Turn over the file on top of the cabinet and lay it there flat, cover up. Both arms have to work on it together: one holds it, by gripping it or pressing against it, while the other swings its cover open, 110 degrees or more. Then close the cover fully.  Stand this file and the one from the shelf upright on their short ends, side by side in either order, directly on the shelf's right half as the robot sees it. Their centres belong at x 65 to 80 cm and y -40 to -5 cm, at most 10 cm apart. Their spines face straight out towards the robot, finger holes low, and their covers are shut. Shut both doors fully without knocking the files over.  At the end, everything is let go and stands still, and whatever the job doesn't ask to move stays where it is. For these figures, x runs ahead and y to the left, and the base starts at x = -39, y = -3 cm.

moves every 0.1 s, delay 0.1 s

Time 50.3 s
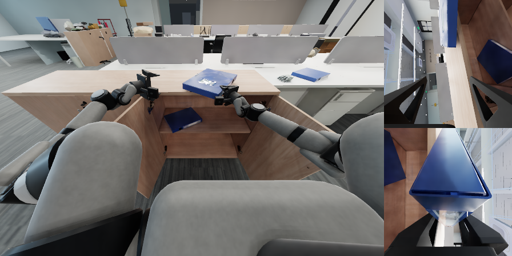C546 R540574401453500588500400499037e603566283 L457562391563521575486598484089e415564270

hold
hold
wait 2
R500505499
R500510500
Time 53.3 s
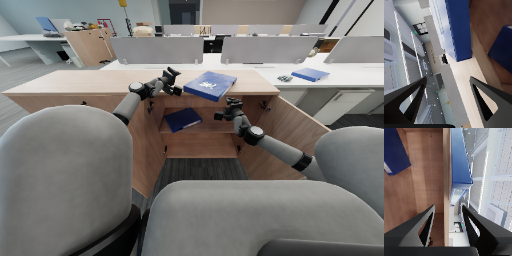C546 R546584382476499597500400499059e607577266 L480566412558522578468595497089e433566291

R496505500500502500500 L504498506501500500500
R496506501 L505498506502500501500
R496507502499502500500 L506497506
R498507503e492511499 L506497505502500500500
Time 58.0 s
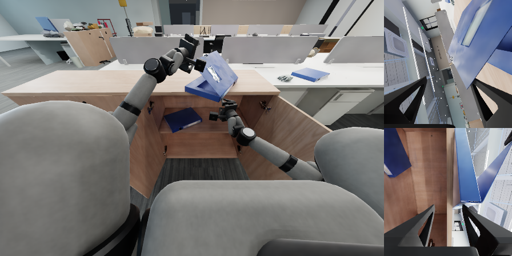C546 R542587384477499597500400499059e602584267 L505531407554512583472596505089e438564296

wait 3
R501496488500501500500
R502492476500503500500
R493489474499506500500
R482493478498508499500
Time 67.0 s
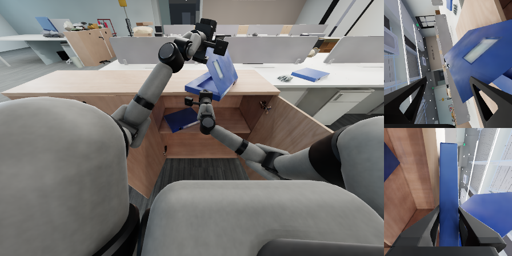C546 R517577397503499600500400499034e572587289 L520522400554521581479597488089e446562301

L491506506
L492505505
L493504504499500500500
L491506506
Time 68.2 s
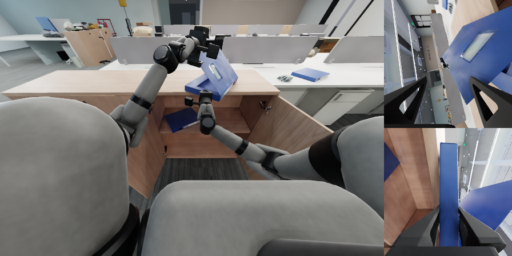C546 R517577397503499600500400499034e572587289 L515527404554526580478596483089e445562300

L497499500
L498499500
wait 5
R500500500500500500527
R499500500500500500527
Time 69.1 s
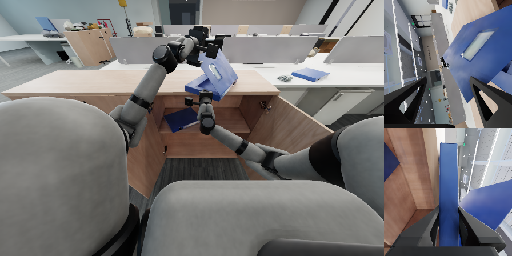C546 R517577397503499600500400499035e572587289 L514527405554526580478596484089e445562300

R500500500500500500525
R500501500500500500506
hold
hold
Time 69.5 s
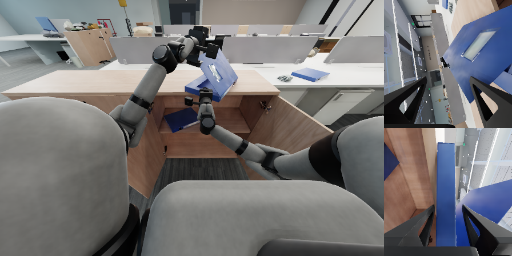C546 R517577397503499600500400499060e573587288 L514527405554526580478596484089e444562300

hold
R500502488
R500502476
R504502466499497500500
R511504465499495500500
R515505468499495500500
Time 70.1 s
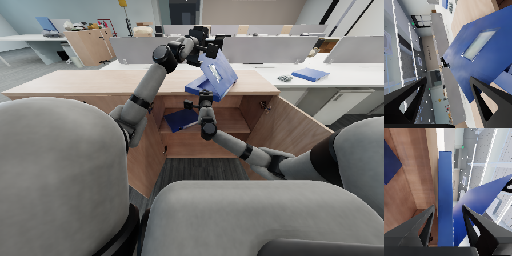C546 R518576386498498600500400498060e580587283 L514527405554526580478596484089e444562300

R522507474499490499512 L495510505497499500500
R528504478499484499512 L491519509495499500500
R526505488499490499507 L491517508496499501500
R522507493499491499505 L489522510495499501500
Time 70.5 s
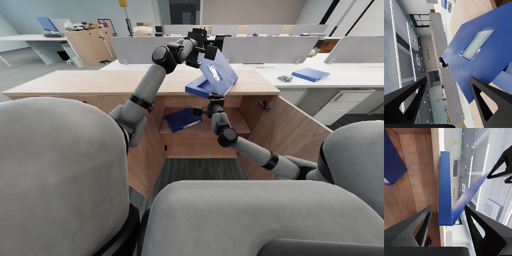C546 R528576378485498599499400498071e595584274 L512531407553529580478596480089e444562300

R516504495499487500505e530480485 L488528512494499500500
R527501497500488499500e535471485 L483533516493498500500
R527502503499486499500 L486535514493498500500
R529500509500484499500 L488535512493499500500
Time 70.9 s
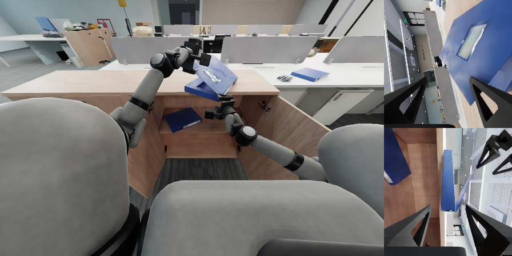C546 R534577378465498594501400499075e606576268 L507541412552535578478594472089e444563300

R525502509500489499500 L492528508495499500500
R524506515499489499500 L496527506496500501500
R519502520499483500500 L499529506497500502500
R521497520500490499500 L499523505
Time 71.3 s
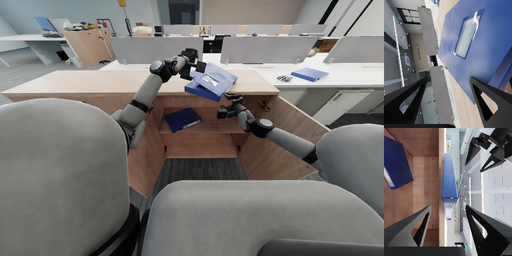C546 R544579384446500584500400500075e611570269 L503551415551539576478592467089e444564299

R516493521501490500500e492504514 L500525503498500502500
R508496523500483502500e482510524 L502528503498500502500
R517501527499488501500 L501532504497500502500
R508496519500491500500 L501531503496500502500
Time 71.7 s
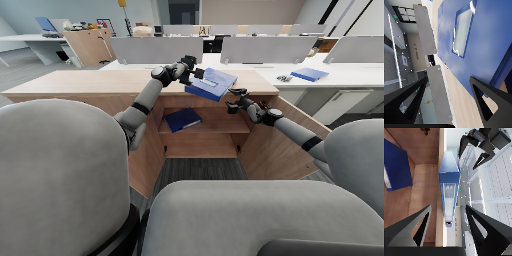C546 R553580393435501576500400501075e607569275 L502560417550542576476591465089e444564299

R495492507502494500500 L503517502
R497495504e494504505 L504509500
L495500495499501501500
R498501499 L487491491500501500500
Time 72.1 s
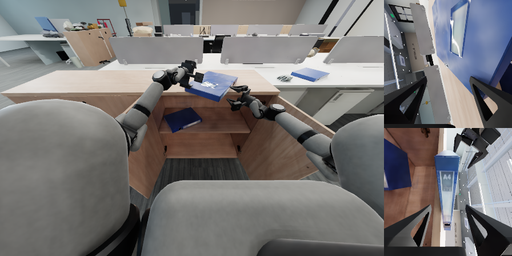C546 R553577395431499572500400498075e605569280 L502562417550543575476590464089e444565299

R496502498 L480482487
R496501499 L475477487501499500500
R498501500e496510498 L476477486
Re495512498 L485490492
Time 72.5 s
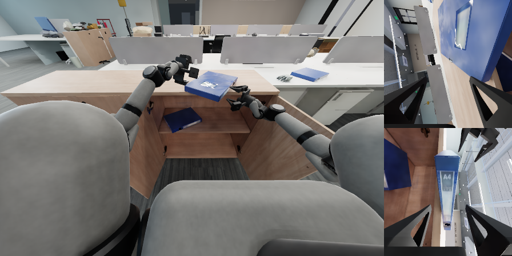C546 R552577395431499572499400499075e604570279 L495552411551540576477591467089e438565295

R499501499 L480499490500497500500
R498501498 L475500484502496499500
L467501481502494498500
L464508482502493498500
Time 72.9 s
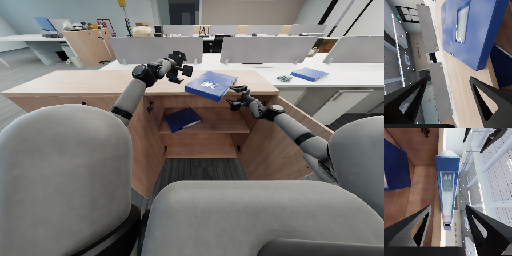C546 R551577395430499572500400498075e603572279 L485550406548538579479593469089e431567289

L468515481503493498500
Re496508499 L468520481502492498500
Re496508499 L479517488500494499500
L482512490501495499500
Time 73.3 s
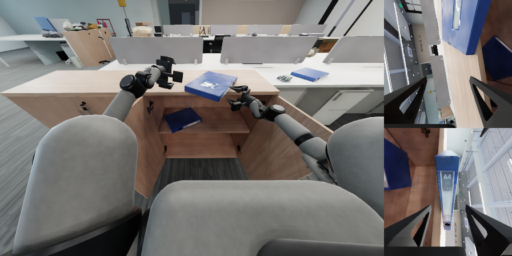C546 R552577395431499572500400498075e603574279 L474554399542533585484594470089e425572279

R498502499 L481508489503495498500
L479509488502495498500
L483515490500496499500
L487510492501496499500
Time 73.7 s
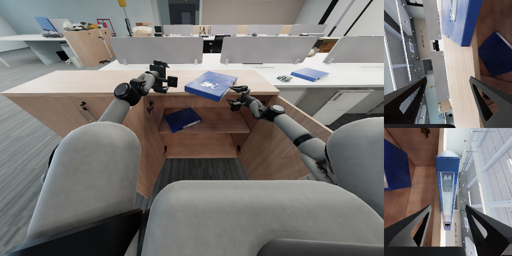C546 R552577395430499572500400499075e603574279 L467556395538529588487596474089e422575273

L492505495
L493505496
L493504496500498500500
L494504496
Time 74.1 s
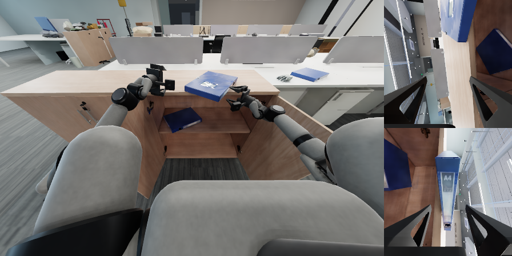C546 R552577395431499572500400499075e602575278 L464557393535528589489596475089e422577269

Re497505500 L495505496500498499500
Re496505500 L492504496501497499500
L494504496
L495504498
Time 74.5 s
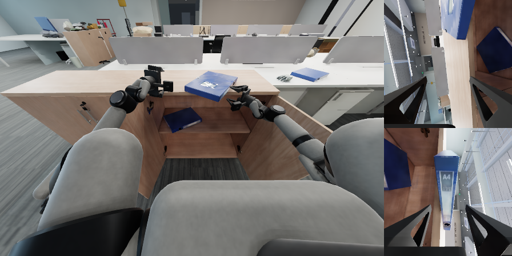C546 R552577395431499572500400498075e602576278 L462558392534526590490596476089e421578267

L497503499
hold
hold
hold
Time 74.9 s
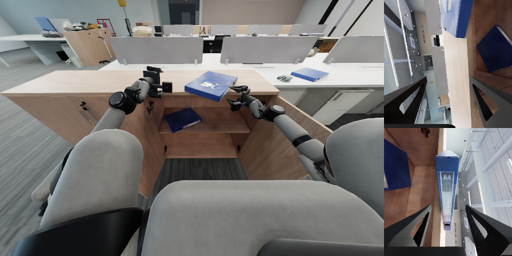C546 R552577395431499572500400499075e602576278 L461559392533527590490596475089e421579267

hold
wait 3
R495500508
R490500515
R486499521500499501494
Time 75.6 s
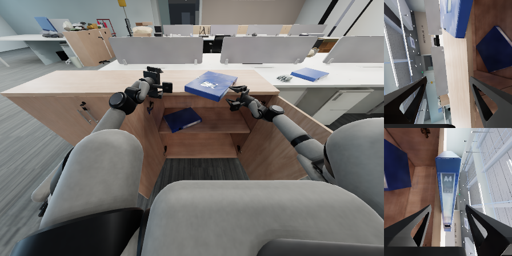C546 R550578397431499572500400499075e599576281 L461559392533527590490596475089e421579266

R484498522500499501494
R485498520500500501493
R486497516
R493498509500499500460
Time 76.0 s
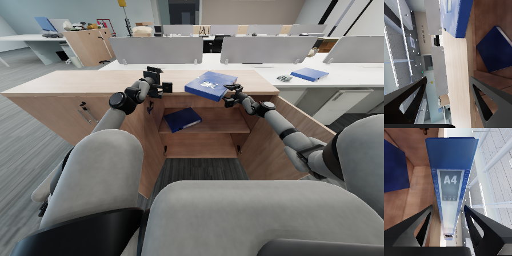C546 R544578405430500571500400499066e593575288 L461559392533527590490596475089e421579266

R498499504500500500460
R500499501500500500460
R501500501500500500464
R501501501500500500464
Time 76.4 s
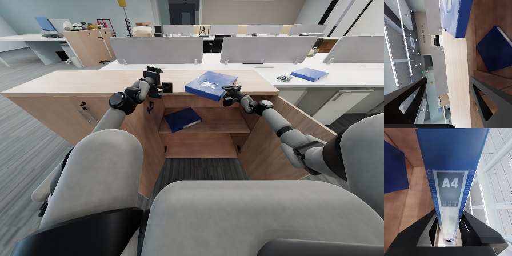C546 R544577405429500571500400499037e592574289 L461559392533527590490596475089e421579266

R501500501500501500464
R501489496499501501490 L498508493503497499500
R501478491497500502490 L494515487505493498500
R503468488493499505490 L492528481506491498500
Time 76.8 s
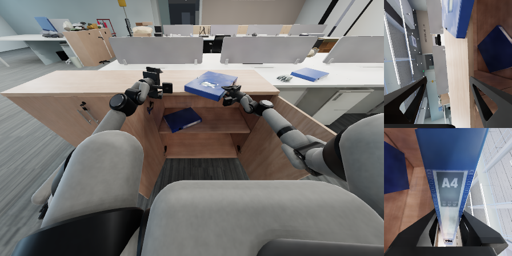C546 R542575404429502570500400503037e594574288 L460560389530522593493597479089e422582262

R505465488491500508490 L489532479507490498500
R506467489491500508490 L491529481507490498500
R505470489491500507490 L493532486506492498500
R505471489490500507490 L495534489507493499500
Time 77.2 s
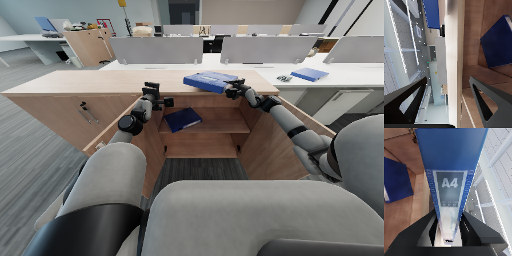C546 R543565399428505569510402518037e600572283 L456571382518512598497599489089e425590252

R505468488490500507490 L496537490507493499500
R504477492495500505490 L497526493503496499500
R504479492495500505490 L496526498502497499500
R503477490491500507490 L498528501505497500500
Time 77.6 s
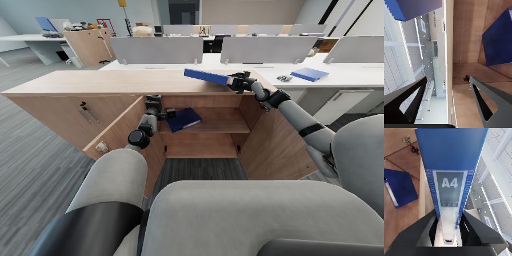C546 R545558396428508569518406529037e605568280 L456581379512504599498600496089e429595247

R502468487491499507490 L500540501504497499500
R503475492496499504490 L500528500
R502479492494499504490 L500524501503498500500
R502477490491499506490 L501527501505498500500
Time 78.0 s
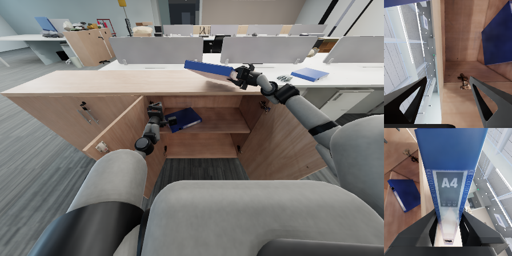C546 R545551392426511567524412541037e609564277 L455593379509498600499600502089e433598246

R502468487491499507490 L500540501504498499500
R502476492495500504490 L501525501
R501480491494499504490 L503524501503499500500e518511503
R502480489491499506490e506492495 L503526501506498500500e523513505
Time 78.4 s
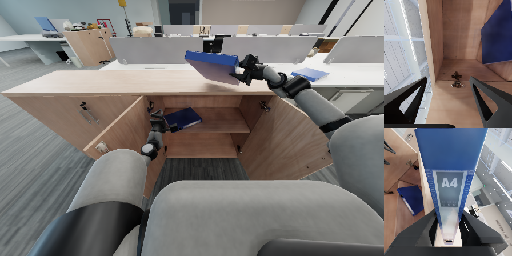C546 R546544388425513565530420551037e612561276 L454604379506493600499600507089e438601247

R502473486491499507490 L502539501505497499500
R501480491495499505490 L505527501
R500485489493499505490 L504521503503500500500
R502483487490499506490 L504521504505500500500e525510511
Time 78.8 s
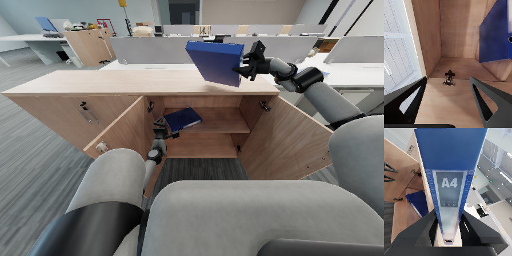C546 R546538385423515562536430561037e614558274 L454616379502488599500599512089e448606249

R501477485490498506490 L502534503503499500500e566523509
R501477483489498507490 L505537500503499499500
R501477479486498508490 L506539500499497496500
R500484485493499505490 L509529501502499496500
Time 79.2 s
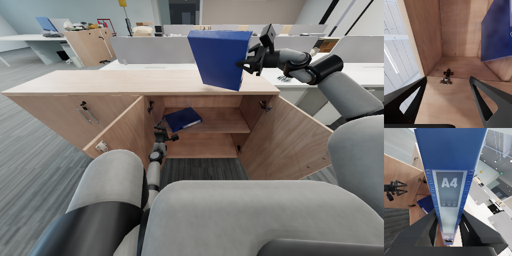C546 R548529379421518558542447574037e616554272 L453627379500485599499599515089e464613252

R498494492498499502490 L505519501e512529502
R499499490492499505490 L501522501
R501493483486498509490 L503532502
R503492481485499510490 L503537501498501500500
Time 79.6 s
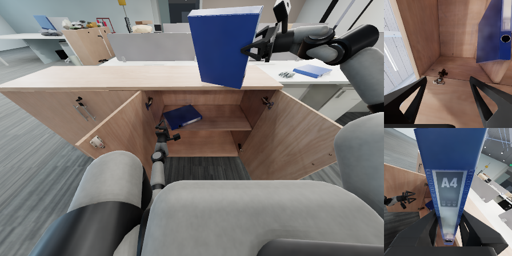C546 R548518373418520554544461581037e617547272 L455626380501483599500599517089e470614253

R503497489492500505490 L503527501501501500500
R502503490491500505490 L502526501
R504509489486501508490 L502531502
R504513485484500510490 L502536501499500500500
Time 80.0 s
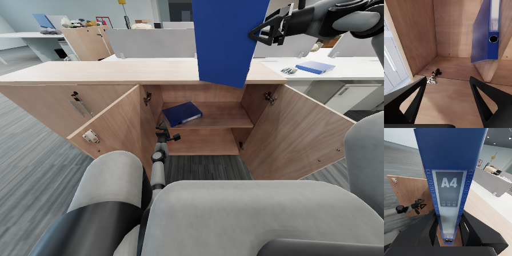C546 R546509371416522549546481587037e615540276 L452625382500483599500599517089e468612255

R504509492492501506490 L503525502502501500500
R504518497495501504490 L502523502
R502528496495501504490 L502524502
R502539495493501505490 L502525501502500500500
